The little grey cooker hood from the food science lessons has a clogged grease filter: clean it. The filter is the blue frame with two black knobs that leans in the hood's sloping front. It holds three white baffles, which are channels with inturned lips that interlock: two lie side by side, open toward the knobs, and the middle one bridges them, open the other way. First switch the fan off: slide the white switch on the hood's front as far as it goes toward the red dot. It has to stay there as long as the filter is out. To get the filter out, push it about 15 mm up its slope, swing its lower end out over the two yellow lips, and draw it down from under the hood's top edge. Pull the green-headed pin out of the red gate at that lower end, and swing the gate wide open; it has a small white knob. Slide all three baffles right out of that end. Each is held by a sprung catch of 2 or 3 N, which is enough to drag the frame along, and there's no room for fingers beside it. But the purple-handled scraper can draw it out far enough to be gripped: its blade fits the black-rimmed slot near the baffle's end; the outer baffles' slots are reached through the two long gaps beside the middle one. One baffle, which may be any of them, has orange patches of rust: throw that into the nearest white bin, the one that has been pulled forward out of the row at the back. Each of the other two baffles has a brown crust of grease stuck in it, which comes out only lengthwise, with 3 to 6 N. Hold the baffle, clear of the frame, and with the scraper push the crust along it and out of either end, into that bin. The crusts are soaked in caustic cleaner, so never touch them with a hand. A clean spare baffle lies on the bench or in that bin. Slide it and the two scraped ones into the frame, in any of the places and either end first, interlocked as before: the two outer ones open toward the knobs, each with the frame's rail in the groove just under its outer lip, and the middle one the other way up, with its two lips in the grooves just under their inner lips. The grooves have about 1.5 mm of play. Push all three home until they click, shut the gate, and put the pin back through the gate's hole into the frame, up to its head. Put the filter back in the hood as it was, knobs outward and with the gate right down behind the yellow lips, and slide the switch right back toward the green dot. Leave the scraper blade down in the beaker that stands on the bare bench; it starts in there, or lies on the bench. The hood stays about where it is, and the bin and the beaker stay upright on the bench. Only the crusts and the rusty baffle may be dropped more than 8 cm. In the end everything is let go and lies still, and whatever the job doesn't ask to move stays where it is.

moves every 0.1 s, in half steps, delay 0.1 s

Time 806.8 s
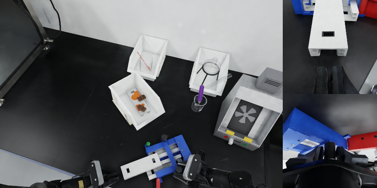C557 R532684283436570531457500410022 L477695279580553527532499405002

hold
L516500491
L531500479
L547498489
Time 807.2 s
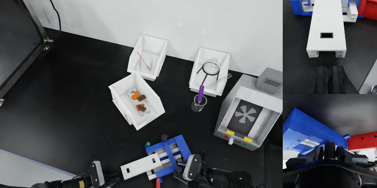C557 R532684283436570531457500410022 L479695278581552527532499405002

L554496503
L561492520502498499500
L566490527
L567488530
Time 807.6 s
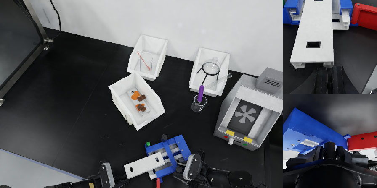C557 R532684283436570531457500410022 L487695278581553527532499405002

L567486530
L567484530501498497500
L568482528
L564482527
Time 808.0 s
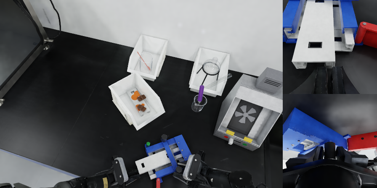C557 R532684283436570531457500410022 L499694282581552527532500405002

L559480527503498497500
L552480523
L547478522
L547478520
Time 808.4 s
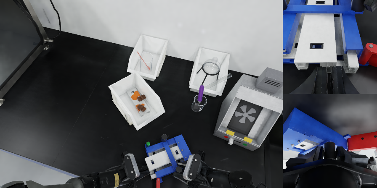C557 R532684283436570531457500410022 L507693285581552528532500405002

L547478520503498495500
L544478519
L544478519
L534478514
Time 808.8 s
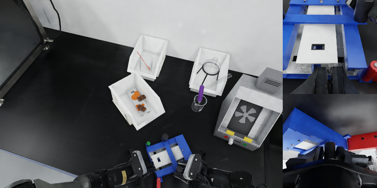C557 R533684284437570532454500411022 L512693288580552528533500406002

R492500494 L528478508
R486500490500492500490 L522476503502502493500
R486500490500492500490 L520476502502502493500
R486500490500492500490 L499472496503502495500
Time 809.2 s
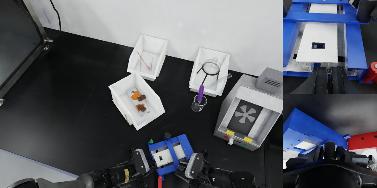C557 R534684285437571533453500412022 L513694289580553529534500406002

R484500489500492500490 L482468489504502494500
R484500489500492500490 L472468486504502494500
R486500490500492500490 L470468487504502494500
R491500491500492500490 L474468492505502496500
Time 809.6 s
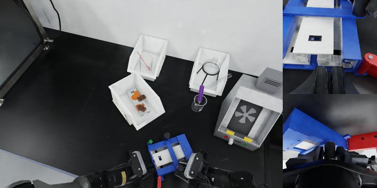C557 R533684284437571533453500412022 L510694286579554528534498406002

R492500490500494500490 L479470494505502496500
R493500492 L482472497505502496500
R495500491 L485474499505502496500
R496500493 L487474498503502495500
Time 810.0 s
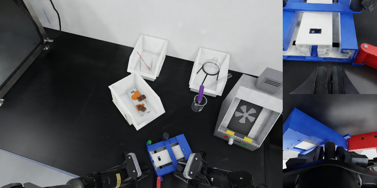C557 R533684284437571532454500411022 L506693284579555527533499406002

R496500493 L489476497
R498500494 L488476496
R499500496 L491476499505500496500
R501500496 L497476503505500496500
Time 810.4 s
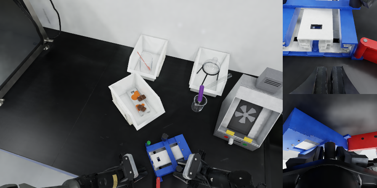C557 R532684284436570532455500411022 L503693283579555526533498406002

L501476504505500496500
L502478506505500496500
L502478506505500496500
L502478506505500496500
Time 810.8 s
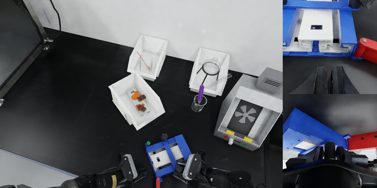C557 R532684284436570531456500410022 L503693283579555527533498406002

L501484504
L499490504
L499496503
hold
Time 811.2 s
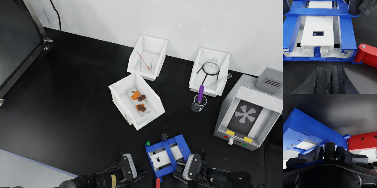C557 R532684283436570531456500410022 L503690283580553528533499406002

hold
hold
L487496517504494513532
L474492536509486527532
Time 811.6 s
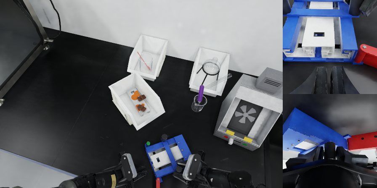C557 R532684283436570531456500410022 L502690284579554528534500406014

L460486545510480537519
L452480546508478542500
L443476532501478542500
L439472518496478544500
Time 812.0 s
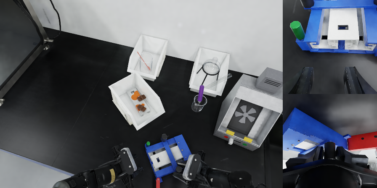C557 R532684283436570531456500410022 L496687291565566539541512410033

L442470511490482546500
L449466506484486547500
L478466511476494542500
L503464520470496537500
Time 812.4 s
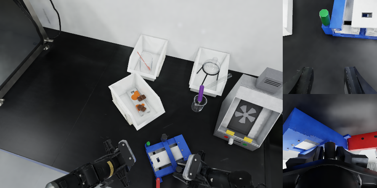C557 R532684283436570531456500410022 L487679294542581541546520413033

L530474532469504527500
L539492534471506520500
L537504530473510515500
L525508517481508513500
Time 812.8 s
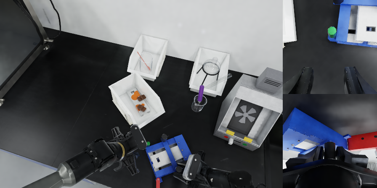C557 R532684283436570531456500410022 L493674300535589530543513411033

L521508512484508509500
L518508509484508508500
L518506509485508505500
L514506504485508505500
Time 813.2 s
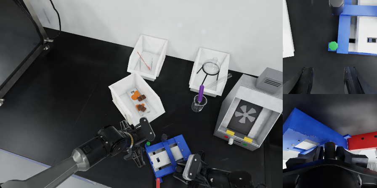C557 R532684283436570531456500410022 L499674305534592522538508408033

L511504501487508504500
L510502499487506504500
L508502497489506504500
L508502497489506504500
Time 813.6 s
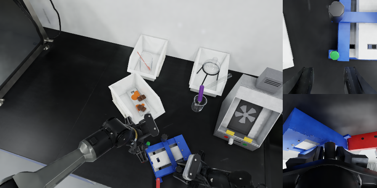C557 R532684283436570531456500410022 L502674307534592517535504406033

L505502496489506504500
L501500491489504506500
L496500489491502505500
L493500485493500504500
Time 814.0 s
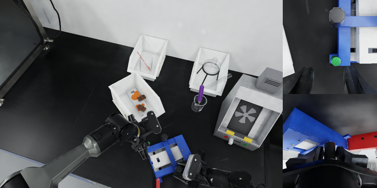C557 R532684283436570531456500410022 L503675308534593514533502406033

L493500485492500503500
L494500487492500503500
L494500487492500503500
L496498489
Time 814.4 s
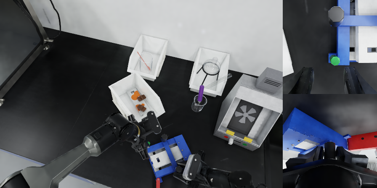C557 R532684283436570531456500410022 L503675307533593513533501406033

L497498492
L499498496
hold
hold
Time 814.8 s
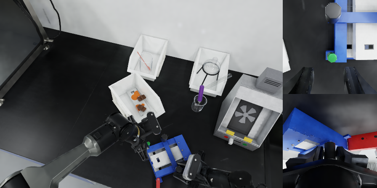C557 R532684283436570531456500410022 L503675307533594511533500405033

hold
L507514502
L512528504
L515536506
L515536506
L512534504
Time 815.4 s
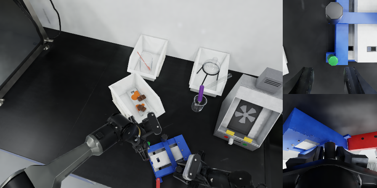C557 R532684283436570531456500410022 L504678308533594511533499406033

L511530501
L511528501
L512528498
L512526498
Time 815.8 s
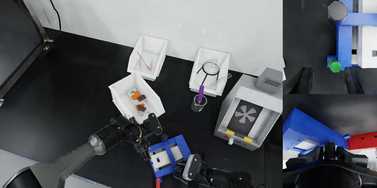C557 R532684283436570531456500410022 L504681308533594511534499406033

L512526498
L509520497
L508516497
L505510496
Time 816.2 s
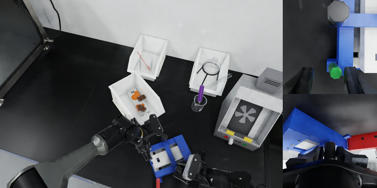C557 R532684283436570531456500410022 L505684308533594511534499406033

L505508496
L505508496
L503508497
L503508497
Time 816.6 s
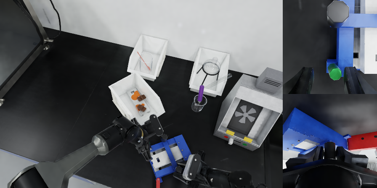C557 R532684283436570531456500410022 L506684308533594511534499406033

L501506497
hold
hold
hold
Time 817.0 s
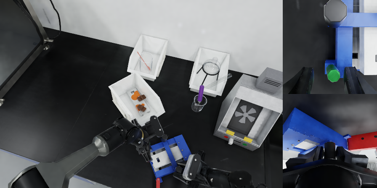C557 R532684283436570531456500410022 L506685308533594511533500406033

hold
L500498500501498502467
L500498500501498502467
L500498500500498500480
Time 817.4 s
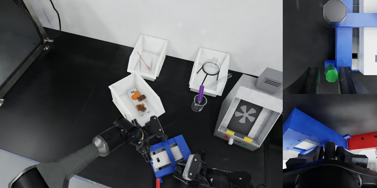C557 R532684283436570531456500410022 L506685308533594511533499406013

L499500503500500500487
L499500503501500502487
L499500503501500502487
L499486503
L500472500
L500462500
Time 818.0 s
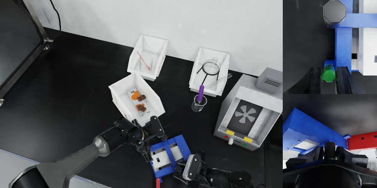C557 R532684283436570531456500410022 L506685308532594511534500406013

L499454498
L499450498
L499446496
L509432470
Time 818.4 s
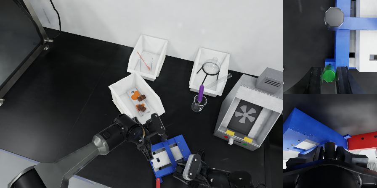C557 R532684283436570531456500410022 L506680308532594511534499406013

L518420441
L523436417
L520460409
L514482415499500498490
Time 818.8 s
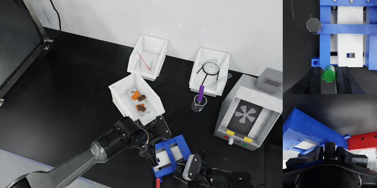C557 R532684283436570531456500410022 L510669297532594511533500406013

L508496417
L511498418
L514498422
L516498421
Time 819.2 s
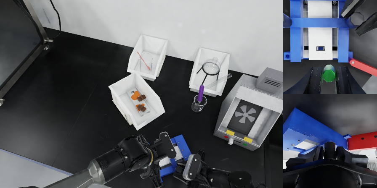C557 R532684283436570531456500410022 L512669282532594510533499406013

L514498422
L513500424500498500490
L515500423
L514502422
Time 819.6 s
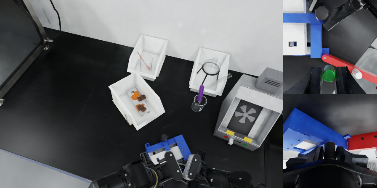C557 R532684283436570531456500410022 L515669269532594510533498406013

L512502422
L512502422
L512502422
L513502426
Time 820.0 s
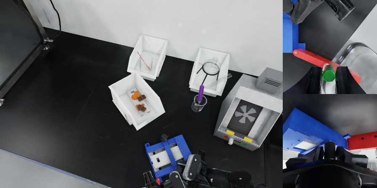C557 R532684283436570531456500410022 L517669256531594509533498406013

L511518439
L508530455
L506536468504500499490
L504530482
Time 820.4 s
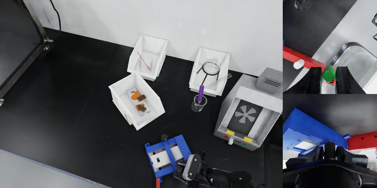C557 R532684283436570531456500410022 L518672244532594509534498406013

L504532494
L503534503
L502536506
L502534506
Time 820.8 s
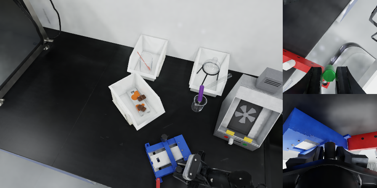C557 R532684283436570531456500410022 L519675243533594510534498406013

L502530506
L500528506
L500528506
L500526506
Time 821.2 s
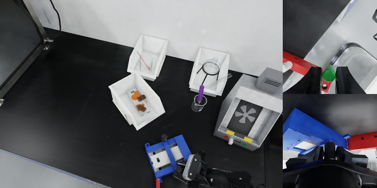C557 R532684283436570531456500410022 L519679243533594510534498406013

L500520506
L500516506
L500512506
L500512506
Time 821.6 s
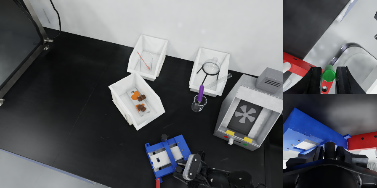C557 R532684283436570531456500410022 L519680243533594510534498406013

L500512506
L500510506
L499508504
L499506503
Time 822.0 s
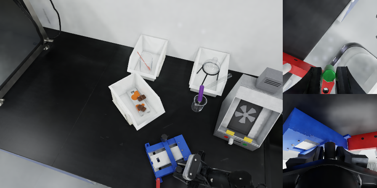C557 R532684283436570531456500410022 L519681243532594511534499406013

hold
hold
hold
L472500509
L443502519
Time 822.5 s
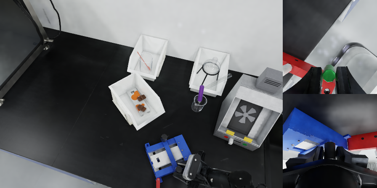C557 R532684283436570531456500410022 L518682244532594511534500406013

L449498517
L445492525
L437492527
L447496524
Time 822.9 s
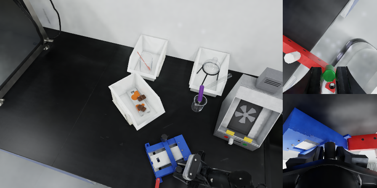C557 R532684283436570531456500410022 L508682247532594512533501406013

L446496528
L442498536
L453500530
L454500539
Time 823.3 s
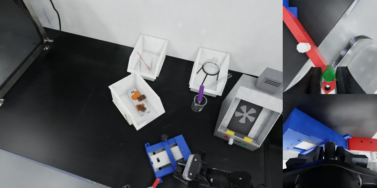C557 R532684283436570531456500410022 L499681252532594512533501406013

L453502549
L461502542
L466502549
L467502559
